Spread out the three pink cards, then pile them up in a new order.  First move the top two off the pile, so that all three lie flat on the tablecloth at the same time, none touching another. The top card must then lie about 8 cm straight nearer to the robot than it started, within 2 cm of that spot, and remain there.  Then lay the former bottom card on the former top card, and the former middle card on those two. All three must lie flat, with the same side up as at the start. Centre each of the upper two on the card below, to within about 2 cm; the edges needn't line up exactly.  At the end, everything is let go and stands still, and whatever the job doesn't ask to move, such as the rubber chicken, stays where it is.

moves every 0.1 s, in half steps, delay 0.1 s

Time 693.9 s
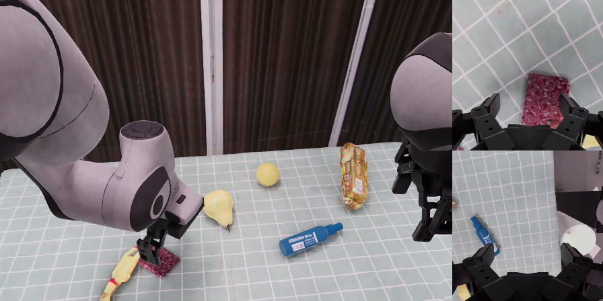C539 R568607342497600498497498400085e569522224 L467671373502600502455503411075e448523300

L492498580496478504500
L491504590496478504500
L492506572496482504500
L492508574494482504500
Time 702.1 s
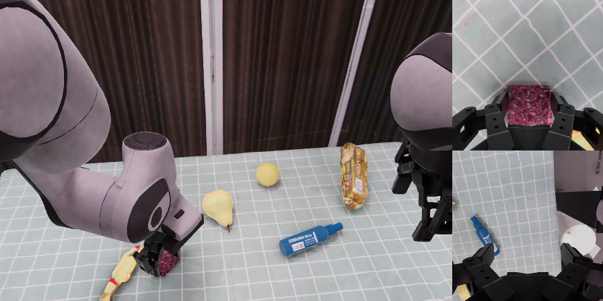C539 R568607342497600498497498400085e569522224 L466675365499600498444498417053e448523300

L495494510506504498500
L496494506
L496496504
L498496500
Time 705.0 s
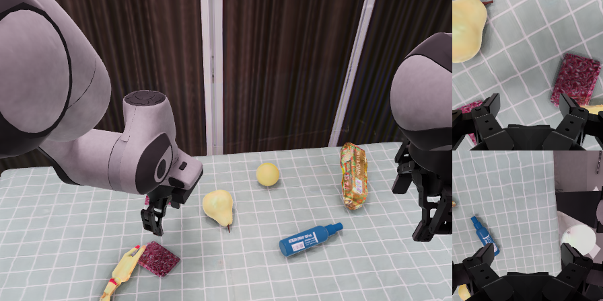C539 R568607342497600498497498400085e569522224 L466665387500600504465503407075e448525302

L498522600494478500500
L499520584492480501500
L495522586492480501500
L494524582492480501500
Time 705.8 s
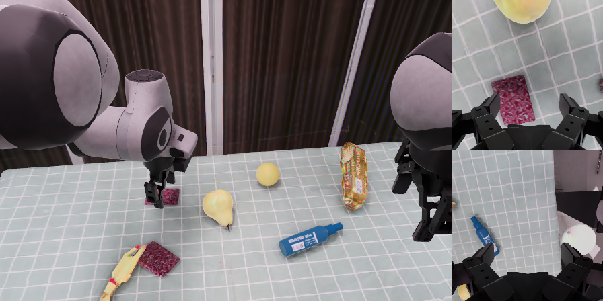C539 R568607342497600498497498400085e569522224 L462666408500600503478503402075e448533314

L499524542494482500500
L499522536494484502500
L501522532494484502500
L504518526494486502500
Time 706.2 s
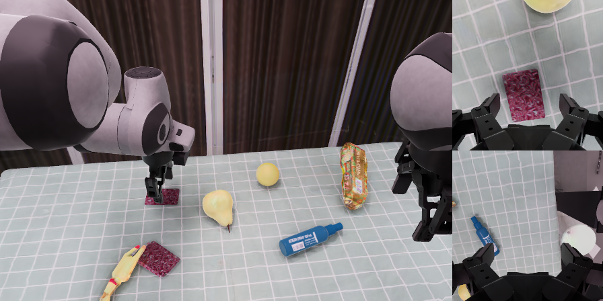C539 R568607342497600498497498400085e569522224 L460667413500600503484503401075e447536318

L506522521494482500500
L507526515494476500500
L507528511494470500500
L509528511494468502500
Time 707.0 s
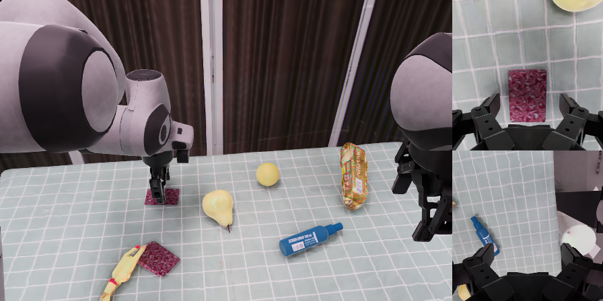C539 R568607342497600498497498400085e569522224 L459670415500600502500502400075e448539320

L509514511496492500500
L507514511496494500500
L507512509496494502500
L506510506
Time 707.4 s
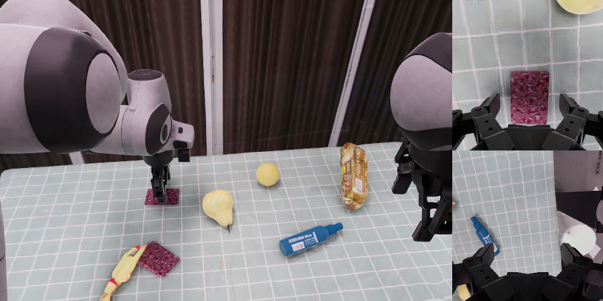C539 R568607342497600498497498400085e569522224 L460671416500600501503501400075e449540321

L504506504
hold
hold
L496496498
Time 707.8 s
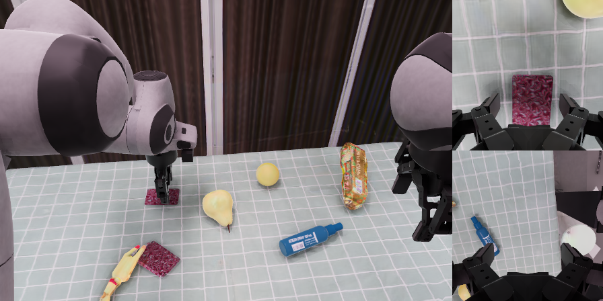C539 R568607342497600498497498400085e569522224 L461672417499600500504500400075e450541322

L498496496
L500496496
L500496496
L500496496
L500496496
L500496496
L500496496
L500496496
L500496496
L500496496
L500498496
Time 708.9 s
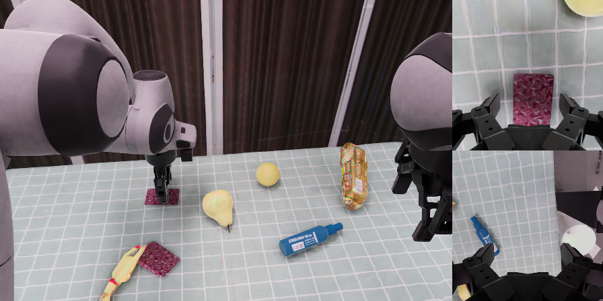C539 R568607342497600498497498400085e569522224 L460672417499600500504500400075e450541322

L500498494
L500500494
L500500496
hold
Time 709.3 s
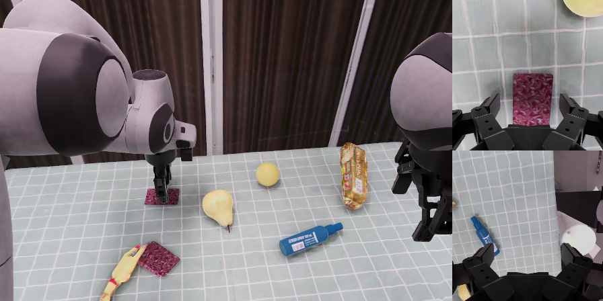C539 R568607342497600498497498400085e569522224 L460672417499600500504500400075e450541322

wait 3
L498508498500502500500
L496512498
L494514498500504500500
L494518500
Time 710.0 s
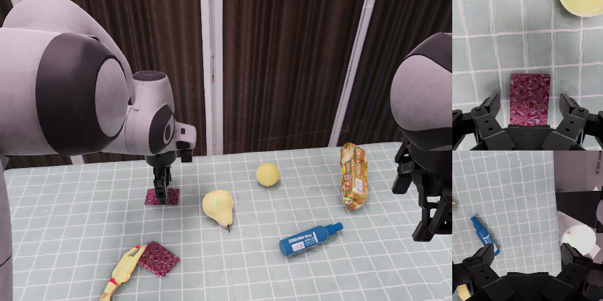C539 R568607342497600498497498400085e569522224 L460672415499600499504499400075e450541322

L492520503
L494522506502506498500
L493526509504506498500
L495524512504504498500
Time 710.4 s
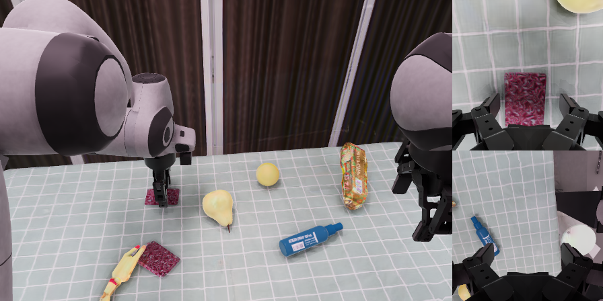C539 R568607342497600498497498400085e569522224 L460673414499600498504498400075e450541322

L497522514504504498500
L499518516504504498500
L501516516506504498500
L499516516506504498500
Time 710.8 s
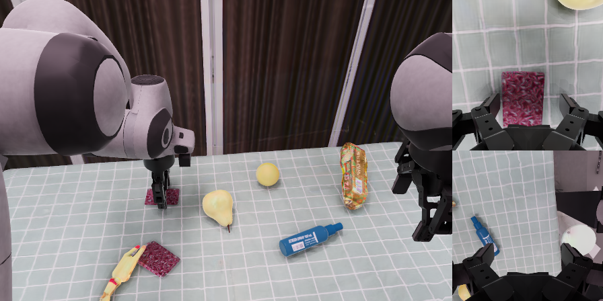C539 R568607342497600498497498400085e569522224 L460674414499600498503498400075e449541322

L499516516506504498500
L499516514
L499512510
L499506508
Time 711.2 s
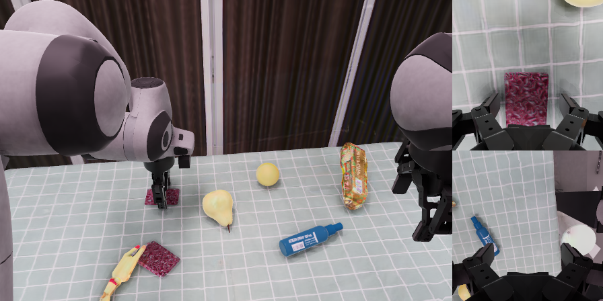C539 R568607342497600498497498400085e569522224 L459676415500600500502500400075e449542323

L502502506
L502498506
L502496506
L502496504
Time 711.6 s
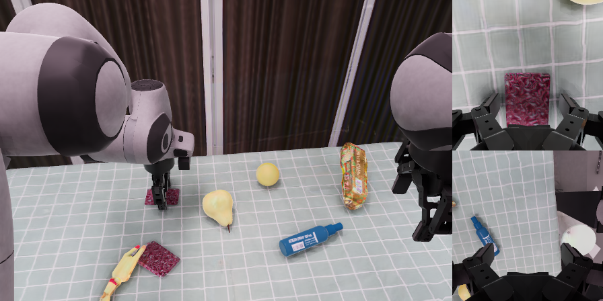C539 R568607342497600498497498400085e569522224 L459676415500600501502501400075e449542323

L500498502
hold
hold
hold
L500500498498500502490
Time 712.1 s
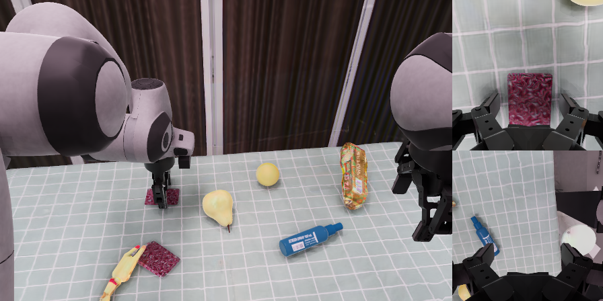C539 R568607342497600498497498400085e569522224 L460676416500600501502501400075e449542323

L500500498498500502490
L500500498498500502489
hold
L500500498498500502493
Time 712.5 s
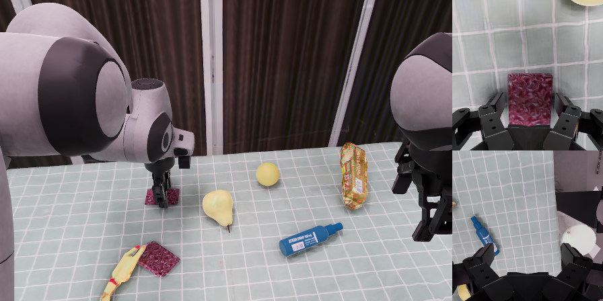C539 R568607342497600498497498400085e569522224 L460676416500600501502501400061e449542323

L498502496498500502495
L498502496498500502494
L498504496
L498504494
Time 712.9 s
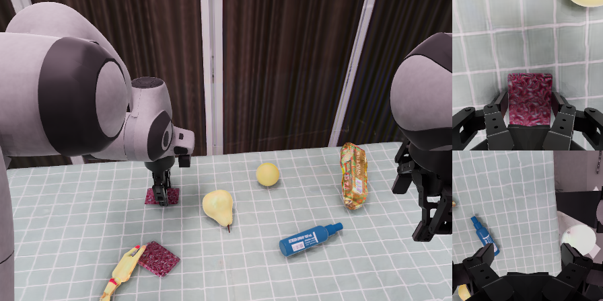C539 R568607342497600498497498400085e569522224 L460675416500600501502501400053e449542323

L498506494
L498506496
L498506496
L498506496
L498506496
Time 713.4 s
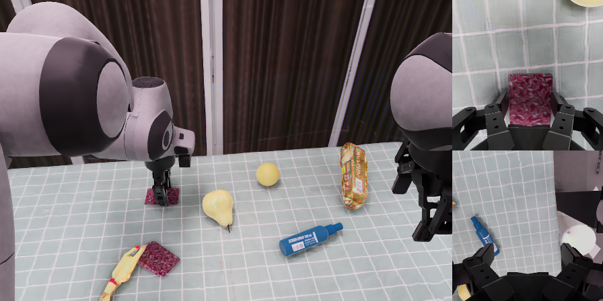C539 R568607342497600498497498400085e569522224 L460675416500600501501501400053e449542323

L498504496
L498504496
L498504496
L498504496
L498504496502498500512
L498502498504498500512
L498502500504498500509
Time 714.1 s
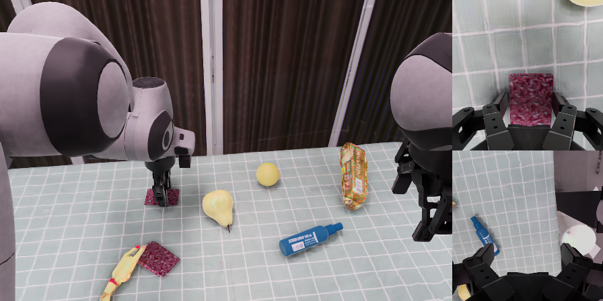C539 R568607342497600498497498400085e569522224 L460676416499600500501500400061e449542323

L499498508506498500500
L499496508506498500500
L499496508506498500500
L499496508506498498495
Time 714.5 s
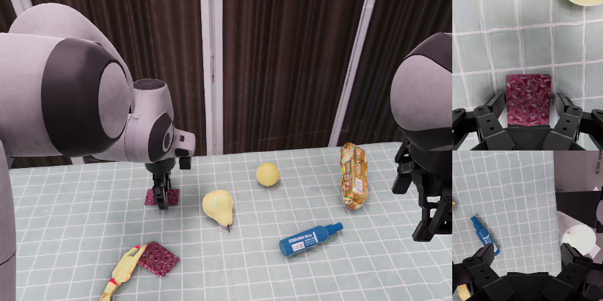C539 R568607342497600498497498400085e569522224 L460676415499600500502500400066e450543323

L498496506504498498495
L498496504
hold
hold
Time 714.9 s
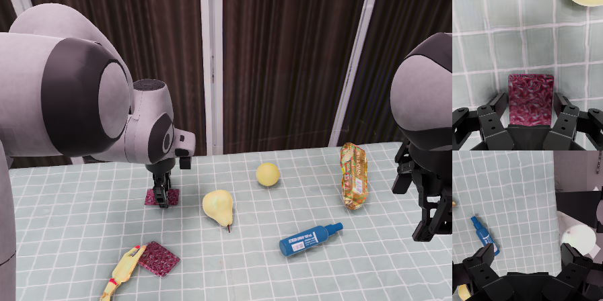C539 R568607342497600498497498400085e569522224 L460676416499600502502502400060e450542323

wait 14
L498498502502500500493
L498498502502500500493
L498498500500500500495
L498498494
L498498494
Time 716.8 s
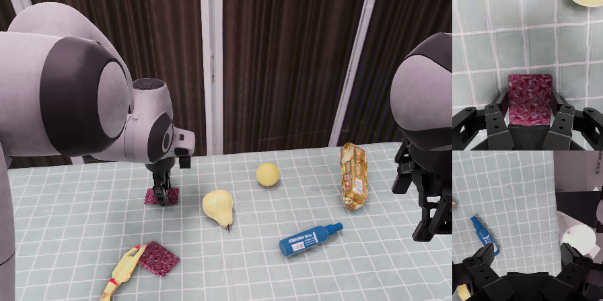C539 R568607342497600498497498400085e569522224 L460675416499600503502503400053e450542323

L498498494
L498498494
L498498494
L498498494
L498498494
L498498494
L498498494
L498498494
L498498494
L500498494
L500498496
L500498498
hold
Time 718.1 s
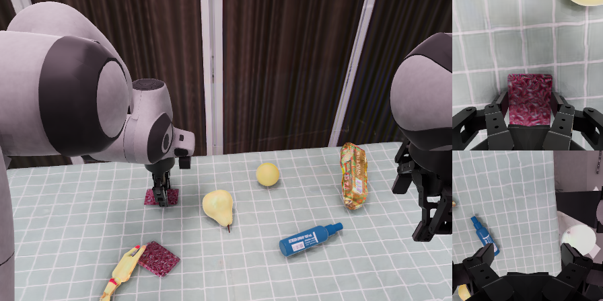C539 R568607342497600498497498400085e569522224 L459675416499600502502502400053e449542322

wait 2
L502482498
L502464496
L510454479500506500500
L515444465500510500500
L527452440500518500500
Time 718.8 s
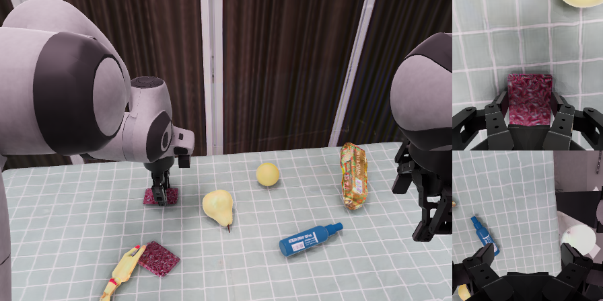C539 R568607342497600498497498400085e569522224 L459673414499600502502502400053e449540321

L536462421500522498500
L541470413500526498500
L541478411502528498500
L541482413504528498500
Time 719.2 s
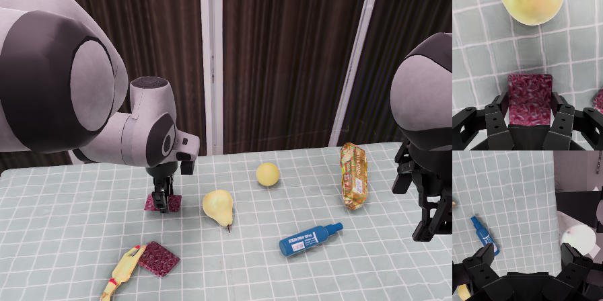C539 R568607342497600498497498400085e569522224 L463669403499600500493500400053e450533314

L541486415506530498500
L533486438506524498500
L531488438506526498500
L529488436506528496500
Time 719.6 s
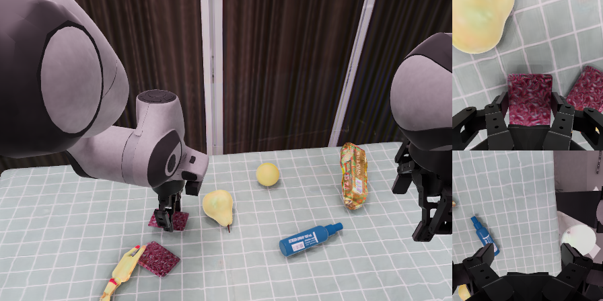C539 R568607342497600498497498400085e569522224 L469669388498600499481499402053e451527306

L532490426506532496500
L526490448506526496500
L520492445506532498500
L515496443508538499500
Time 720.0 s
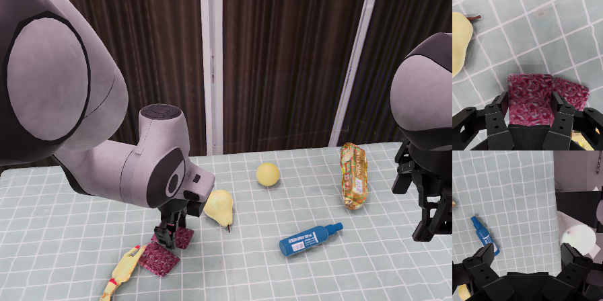C539 R568607342497600498497498400085e569522224 L472669377499600499468499405053e451524301

L512496449506536498500
L500502452506536496500
L491502463506536496500
L488502479506530496500
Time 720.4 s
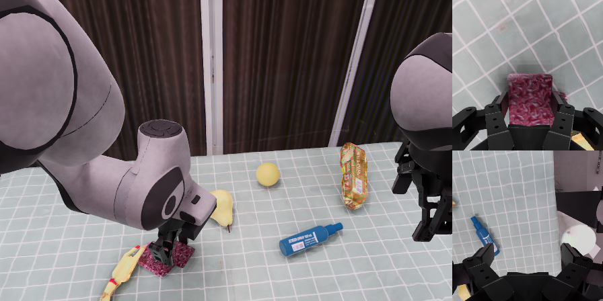C539 R568607342497600498497498400085e569522224 L472671367499600500453499412053e451522298

L481502492506524496500
L480500504506520496500
L485498513506516496500
L486496519506512496500
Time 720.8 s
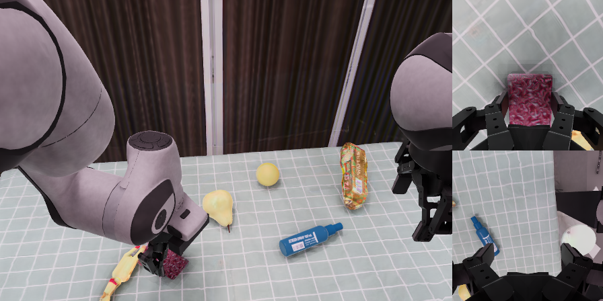C539 R568607342497600498497498400085e569522224 L468673363499600499445499416053e449521297

L488496521506508496500
L490496523506506498500
L494496522506506498500
L494500524506506496500
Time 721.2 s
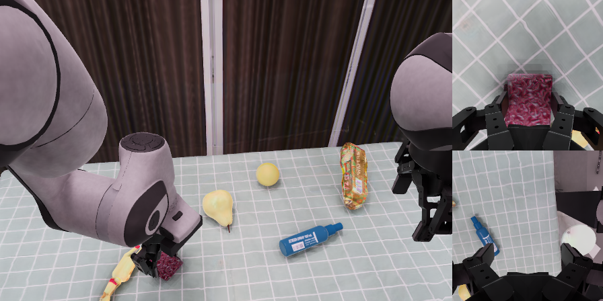C539 R568607342497600498497498400085e569522224 L466673363499600500444499417053e449521297

L492502525506504496500
L492504525506504496500
L496502524506504496500
L500502524506504496500
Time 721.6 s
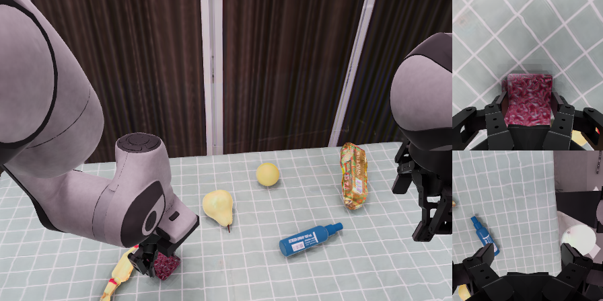C539 R568607342497600498497498400085e569522224 L464673363499600500444499417053e448521297

L504502522506504498500
L504502522506504498500
L504502522504504498500
L502502520
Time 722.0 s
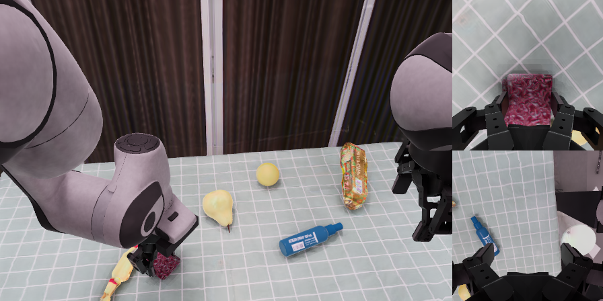C539 R568607342497600498497498400085e569522224 L464673364499600502443501418053e448522297

L503504516
L501504514
L501504512
L501504508
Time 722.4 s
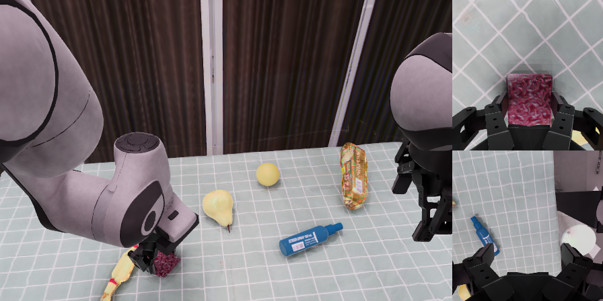C539 R568607342497600498497498400085e569522224 L464673366500600502442502419053e448522298

L500502504
hold
hold
hold
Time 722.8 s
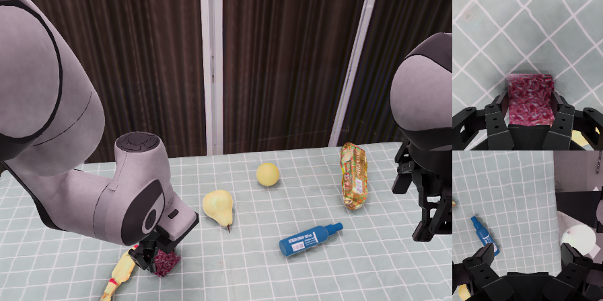C539 R568607342497600498497498400085e569522224 L464674367500600502442502419053e448522299

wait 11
L500500498
L500502498
L500502498
L500504498
L500502498500500500522
L500502498500500500522
L500482498500500500518
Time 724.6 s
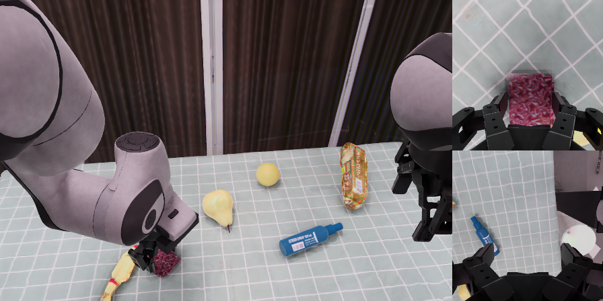C539 R568607342497600498497498400085e569522224 L464674367500600502442502419065e448522298

L500464498500500500510
L500424496500500500512
L500388496500500500510
L498370496502500500507
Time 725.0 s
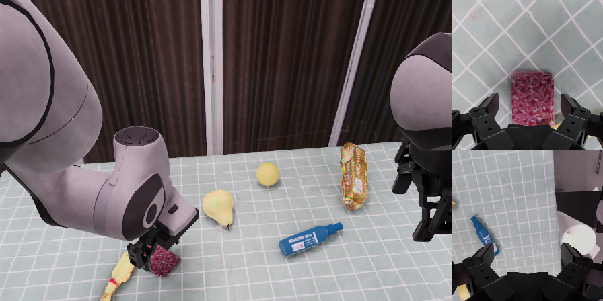C539 R568607342497600498497498400085e569522224 L465669367500600502442502418081e448521294

L496366494
L497394490
L495426488
L497462486
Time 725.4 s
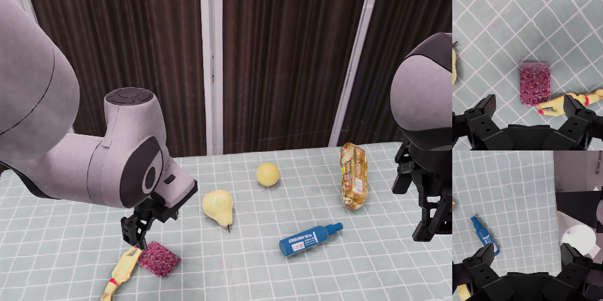C539 R568607342497600498497498400085e569522224 L465651368500600503442503418085e448515280

L497488486
L497502486
L499506488
L499504490
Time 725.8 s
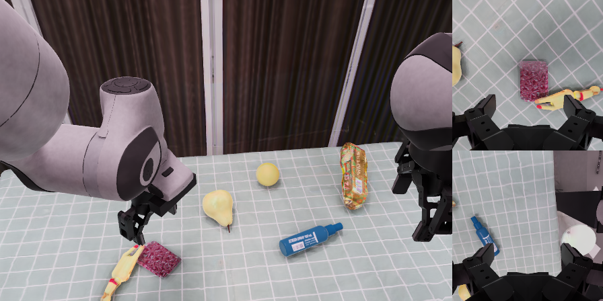C539 R568607342497600498497498400085e569522224 L465648367500600503442503418085e448514275

L498502494
hold
hold
hold
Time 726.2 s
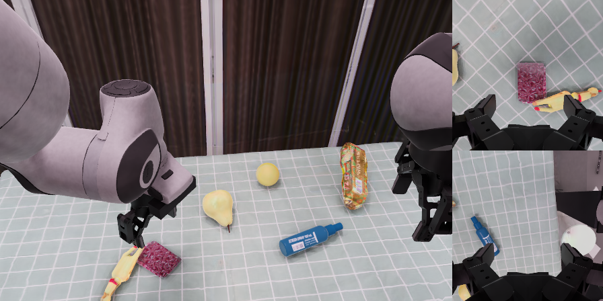C539 R568607342497600498497498400085e569522224 L464649366500600503442502418085e448514275

hold
hold
hold
hold
